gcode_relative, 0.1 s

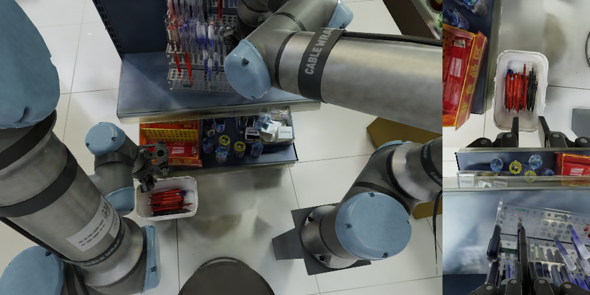R 482 -159 747, 34 -2 -94, 6 100 0, 9. L 262 165 468, 3 -9 -100, -100 -6 -2, 24. Camera -21 -15 1250, 41 -6 -91, -15 -99 0

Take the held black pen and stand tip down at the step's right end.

T1 G91 G1 X0.1 Y0.2 Z-5.8 A-0.2 B0.4 C0.1 S0.0
T2 G91 G1 X0.0 Y0.0 Z0.0 A0.0 B0.0 C0.0 S24.1
